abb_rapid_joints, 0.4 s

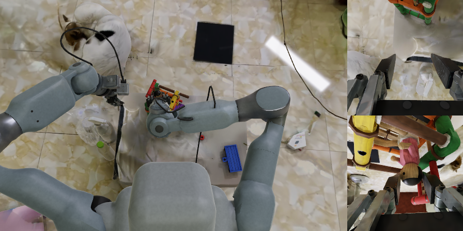R joints 30 72 -70 113 -47 -6 -83, 505 54 204, 70 8 -71, -10 100 1, 34. L joints -78 -42 121 -106 -56 23 43, 485 197 222, 22 -26 -94, -97 -3 -22, 55. Camera -4 -2 1285, 35 -1 -94, -1 -100 0
T_ROB_R: MoveAbsJ [29.6,72.1,-70.1,113.4,-47.0,-6.4,-82.9], vmax, fine, tool0;
T_ROB_R: g_MoveTo 33.7;
T_ROB_L: MoveAbsJ [-78.3,-42.0,120.8,-106.0,-56.3,22.6,42.6], vmax, fine, tool0;
T_ROB_L: g_MoveTo 54.7;

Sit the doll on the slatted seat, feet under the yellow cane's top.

T_ROB_R: MoveAbsJ [29.7,72.4,-70.0,113.1,-46.3,-6.6,-83.2], vmax, fine, tool0;
T_ROB_R: g_MoveTo 48.7;
T_ROB_L: g_MoveTo 55.3;
